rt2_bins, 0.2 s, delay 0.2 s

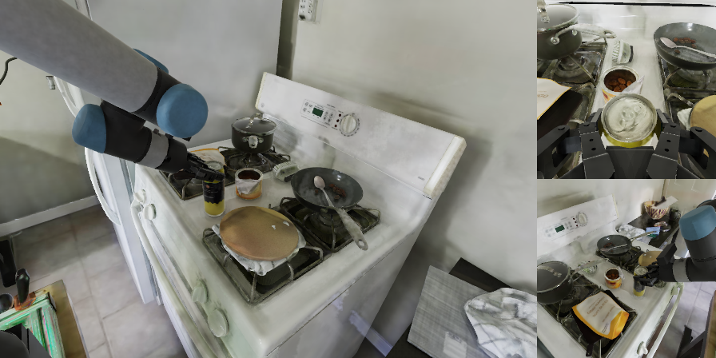R 488 171 135, 81 2 -58, 3 -100 0, 53. Camera 221 -357 492, 55 64 -54, 78 -62 7

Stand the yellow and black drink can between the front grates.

0 129 128 129 128 127 128 1
